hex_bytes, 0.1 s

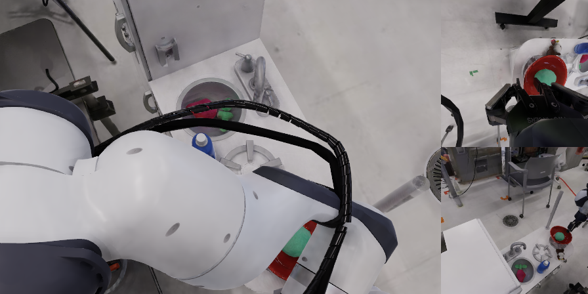R 171 896 53, -14 95 27, -37 -30 88, 42. Camera 981, 0 94 34, 100 0 0

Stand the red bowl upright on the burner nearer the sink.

80480582A8028037F884F
